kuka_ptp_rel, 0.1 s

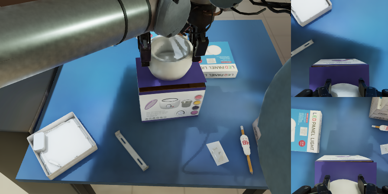R joints 96 -78 91 -103 -90 -90, 551 -111 226, 0 0 -100, -99 -12 0, 54. L joints 49 -77 91 -105 -87 42, 533 34 226, 5 1 -100, 99 13 5, 54. Camera -5 -11 700, 63 6 -78, 5 -100 -4

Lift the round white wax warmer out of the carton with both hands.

R: PTP_REL {A1 0.01, A2 0.07, A3 0.61, A4 -0.69, A5 0.00, A6 0.01}
R: GRIP(54.1)
L: PTP_REL {A1 -0.05, A2 0.06, A3 0.63, A4 -0.69, A5 0.00, A6 -0.06}
L: GRIP(53.6)
